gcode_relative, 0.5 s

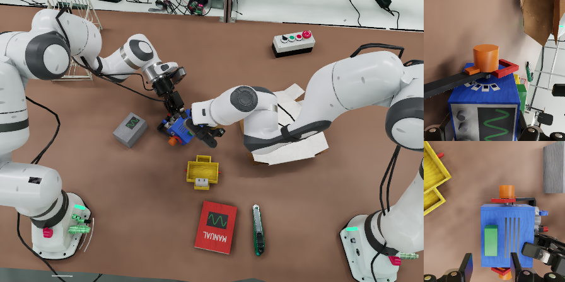R 320 76 140, 23 38 -90, 47 77 44, 46. L 385 154 63, -72 -56 -42, -23 -38 90, 65. Camera -200 1 1110, 43 3 -90, 8 -100 1

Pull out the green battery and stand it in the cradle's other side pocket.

T1 G91 G1 X1.2 Y8.6 Z-22.8 A0.8 B-0.3 C-0.6 S46.3
T2 G91 G1 X0.9 Y-0.2 Z0.1 A0.0 B0.0 C0.0 S25.4
